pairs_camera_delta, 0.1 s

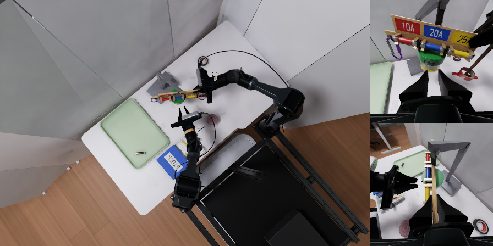R 53 -161 1084, -74 21 64, -15 -98 14, 8. L -13 -73 1133, -28 -85 44, 94 -33 -5, 22. Camera 1284, 0 -14 -99

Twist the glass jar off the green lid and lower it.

R: grip=-8 | L: position x=-6 y=+5 z=+3 rotation rx=-1.2 ry=-7.1 rz=+2.4 grip=-1
